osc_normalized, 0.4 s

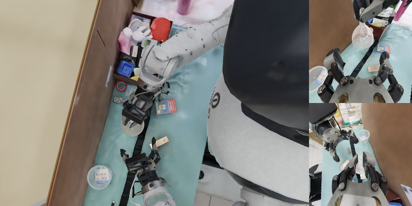R 335 74 226, 23 85 -47, 97 -25 0, 14. L 294 131 167, 55 -78 -31, -82 -57 0, 107. Camera 233 123 1148, 4 -15 -99, -97 -24 0

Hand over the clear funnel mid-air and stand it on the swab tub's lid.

[-0.006, 0.036, -0.013, 0.000, 0.000, 0.000, 0.88, 0.003, -0.007, 0.000, 0.000, 0.000, 0.000, -0.80]
